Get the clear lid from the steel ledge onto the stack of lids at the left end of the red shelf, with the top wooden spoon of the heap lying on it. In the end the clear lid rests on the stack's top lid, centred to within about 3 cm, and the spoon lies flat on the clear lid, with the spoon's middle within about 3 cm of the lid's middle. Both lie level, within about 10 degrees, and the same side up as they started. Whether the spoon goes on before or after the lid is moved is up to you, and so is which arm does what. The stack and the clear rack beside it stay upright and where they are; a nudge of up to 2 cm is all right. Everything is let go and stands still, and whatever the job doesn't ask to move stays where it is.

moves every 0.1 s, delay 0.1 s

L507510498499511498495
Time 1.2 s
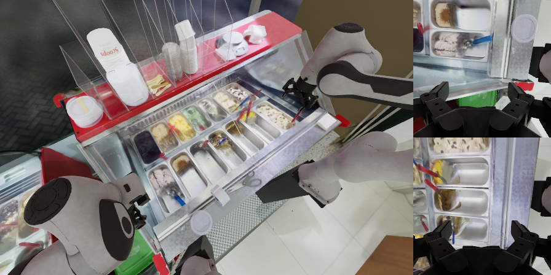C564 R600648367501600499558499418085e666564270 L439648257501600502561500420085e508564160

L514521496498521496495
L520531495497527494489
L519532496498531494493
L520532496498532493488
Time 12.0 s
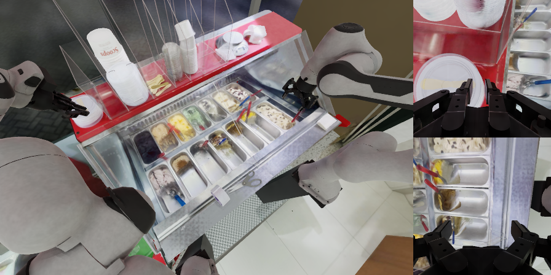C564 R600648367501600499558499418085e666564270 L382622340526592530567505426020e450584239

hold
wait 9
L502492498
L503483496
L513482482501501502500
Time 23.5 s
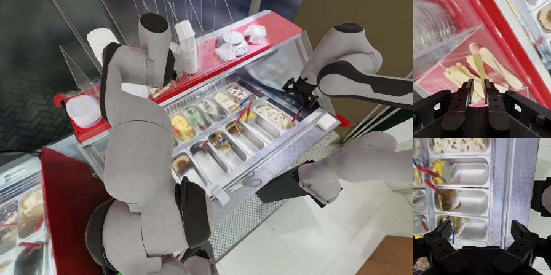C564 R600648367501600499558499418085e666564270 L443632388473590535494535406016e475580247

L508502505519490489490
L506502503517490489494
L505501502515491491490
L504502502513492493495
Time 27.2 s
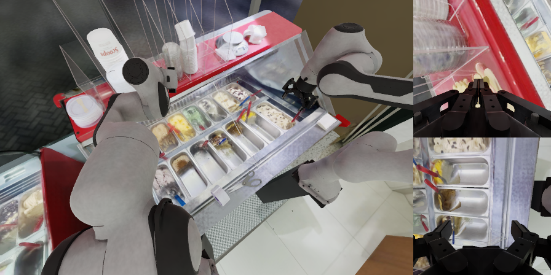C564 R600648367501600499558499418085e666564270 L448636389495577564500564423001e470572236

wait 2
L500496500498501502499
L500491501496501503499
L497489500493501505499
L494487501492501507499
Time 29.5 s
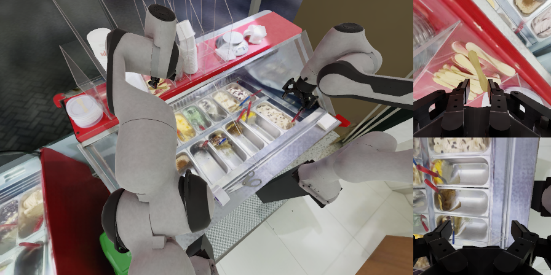C564 R600648367501600499558499418085e666564270 L441632385465592519477512403027e475588254

hold
L498503500500497501500
L497506500500495502500
L497507500499496502500
L499505501500497501500
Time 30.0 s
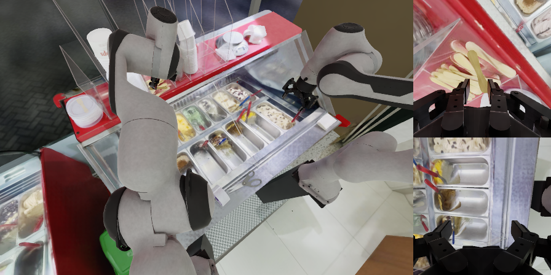C564 R600648367501600499558499418085e666564270 L440633385463591518480511403027e476589255

L498505500500497501500
L498506500
L499506500
L500504501
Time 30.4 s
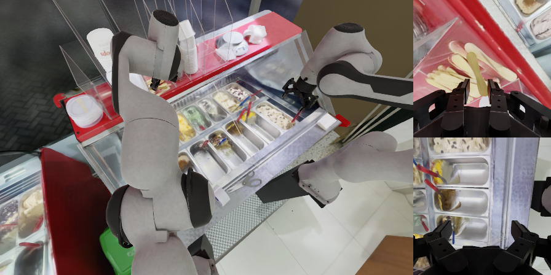C564 R600648367501600499558499418085e666564270 L440635385462591517483511402027e476590256

L500502500
hold
L500500500500499501473
L500500500500499501473
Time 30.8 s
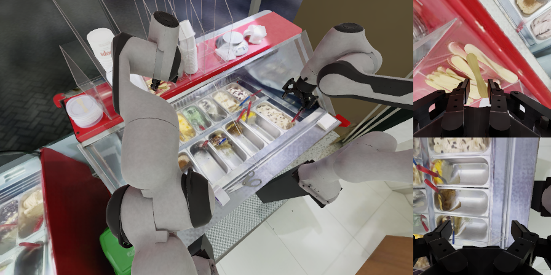C564 R600648367501600499558499418085e666564270 L440636385462591517483511402025e476590256

L500501500500499500476
L500501500500500500485
L500501500500500500485
L500501500500500500485
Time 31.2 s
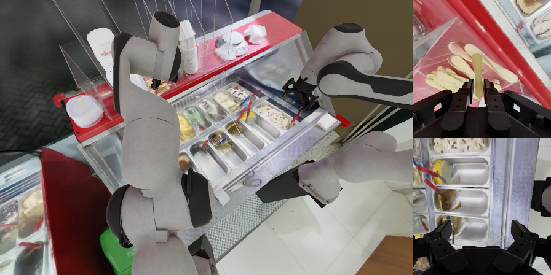C564 R600648367501600499558499418085e666564270 L440636385462591517483511402015e476590256

hold
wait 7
L502493498
L504486495
L512482483
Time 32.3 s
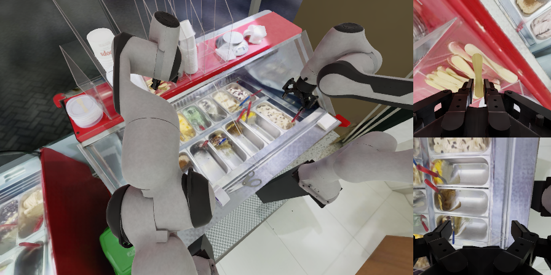C564 R600648367501600499558499418085e666564270 L440635385462591517483511402015e476588254

L518482472
L525486460
L528487456
L517485447500503500490
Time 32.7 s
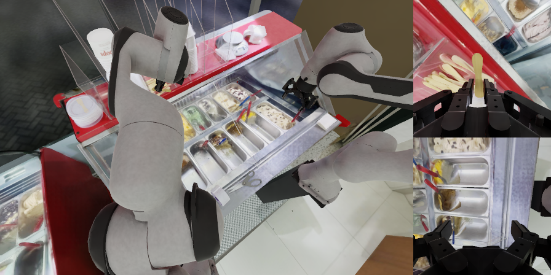C564 R600648367501600499558499418085e666564270 L448629374462591516483511402015e479576243

L504483443500505500490
L473485450500512498490
L454488461500518498490
L442490469500518498490
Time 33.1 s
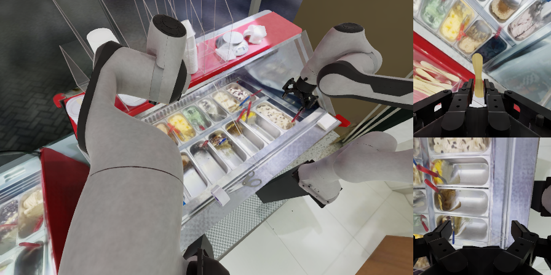C564 R600648367501600499558499418085e666564270 L445622353464591520471510405015e482562221

L447490469500517498490
L452487470500518498490
L448487469500519498490
L446488469500519498490
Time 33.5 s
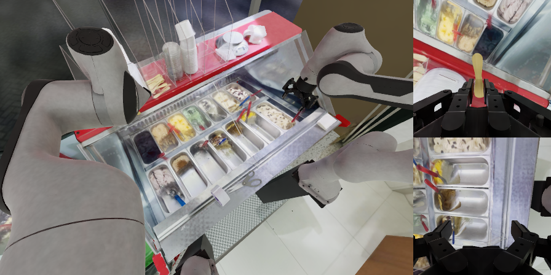C564 R600648367501600499558499418085e666564270 L422618340472592528447510416015e480558210

L448488471500518498490
L448487474500520498490
L446487476499522498490
L447490500500517498490
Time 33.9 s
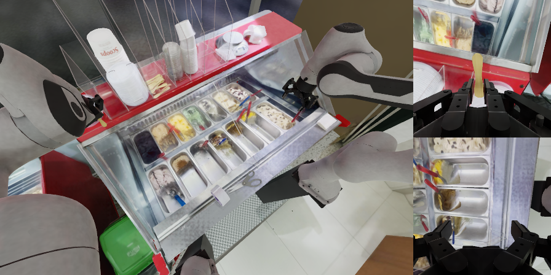C564 R600648367501600499558499418085e666564270 L398614327483593534425510435015e476559208

L450494522500510499490
L465499540500506499490
L474500539499503499490
L482496529
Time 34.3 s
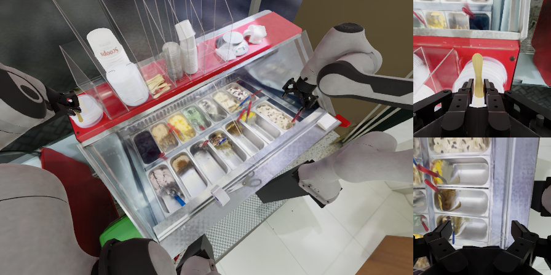C564 R600648367501600499558499418085e666564270 L380614336489593535417511445015e464566221

L485496522500502500490
L492496510
L498496502
L502495498
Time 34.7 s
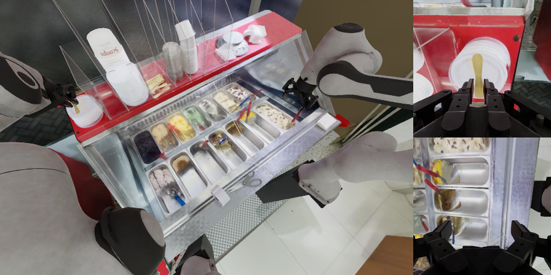C564 R600648367501600499558499418085e666564270 L374614344489593535416511446015e457572230

L502496499
L501498499
L501498499
L501497499
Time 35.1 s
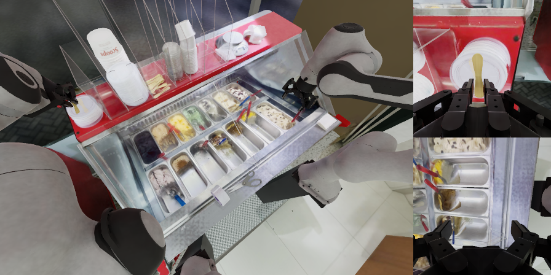C564 R600648367501600499558499418085e666564270 L374614343489593535416511447015e457572230

L501498500
hold
hold
hold
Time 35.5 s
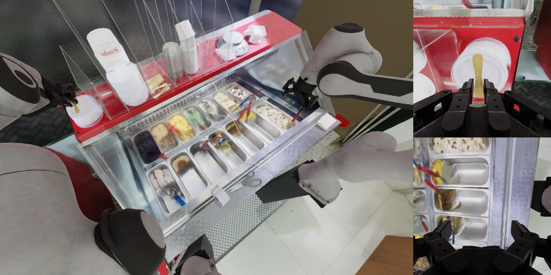C564 R600648367501600499558499418085e666564270 L375613343490593536416511447015e457572230

hold
L497504505
L494508510
L492511514
L492510514
L495509509
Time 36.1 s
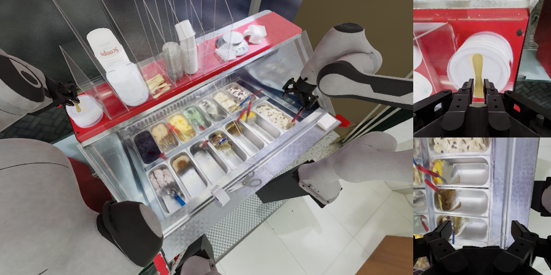C564 R600648367501600499558499418085e666564270 L372617347490593536416511447015e455576233

L497509506
L499507503
L499505502
L499503501
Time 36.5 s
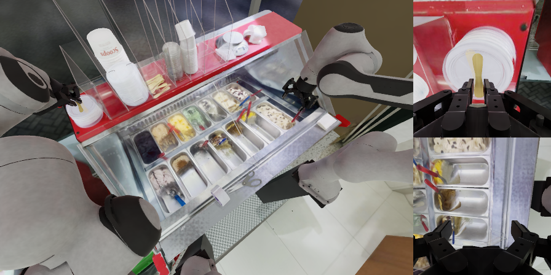C564 R600648367501600499558499418085e666564270 L371621350490593535416511447015e453578235

hold
L500500500500500500514
L500500500500500500508
L500500500500500500508
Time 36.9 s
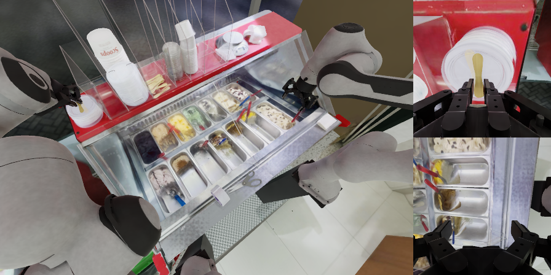C564 R600648367501600499558499418085e666564270 L371621350490593535416511447019e453578235

hold
hold
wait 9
L500492500
L500485500
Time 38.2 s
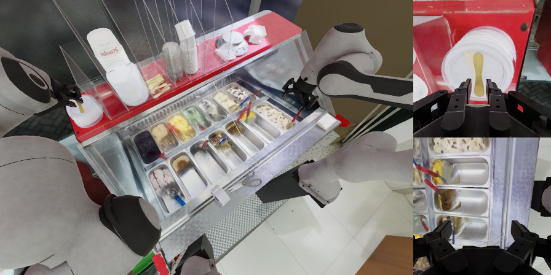C564 R600648367501600499558499418085e666564270 L371621350490593535416511447023e454578235

L506481490500500500505
L511482482500500500505
L517483473500500500510
L518483470500500500507
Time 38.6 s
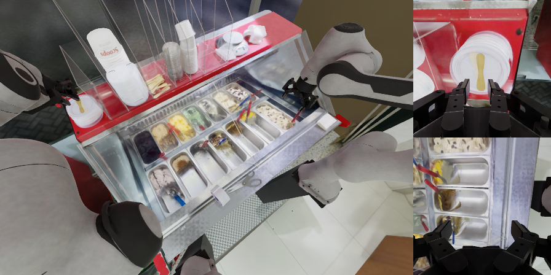C564 R600648367501600499558499418085e666564270 L374613345490593536416511447029e456574231

L516488473500500500510
L513490477500500500505
L506496489
L502500497
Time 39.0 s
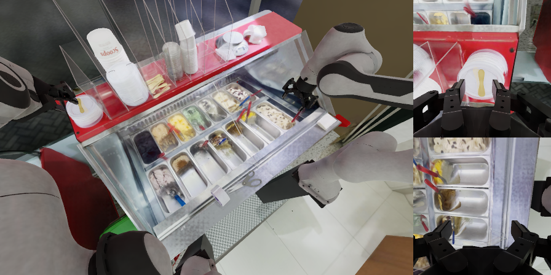C564 R600648367501600499558499418085e666564270 L380607335490593536416512447040e463566222

L499503501
hold
hold
hold
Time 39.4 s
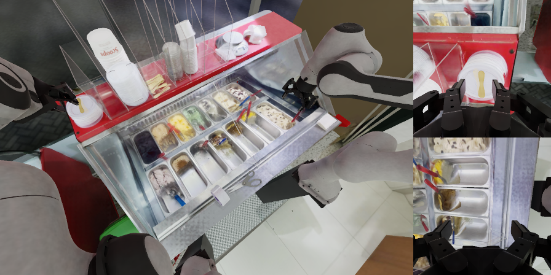C564 R600648367501600499558499418085e666564270 L380607335490593536416512447040e463566221

hold
hold
hold
hold
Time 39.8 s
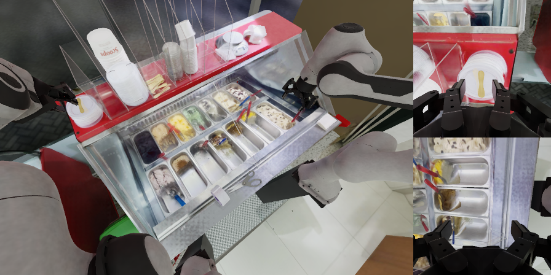C564 R600648367501600499558499418085e666564270 L380607335490593536416511447040e463566221

hold
hold
hold
hold
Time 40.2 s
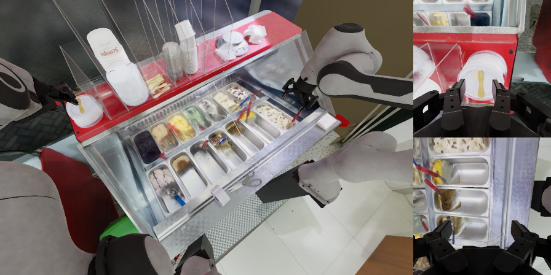C564 R600648367501600499558499418085e666564270 L380607335490593536416511447040e463566221

hold
hold
hold
hold
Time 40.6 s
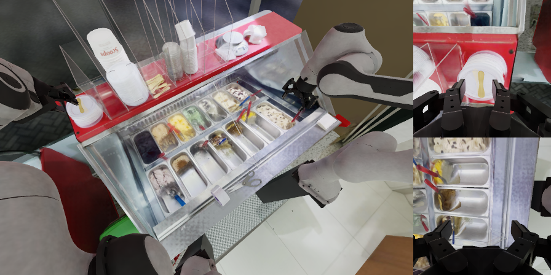C564 R600648367501600499558499418085e666564270 L380607335490593536416511447040e463566221

done
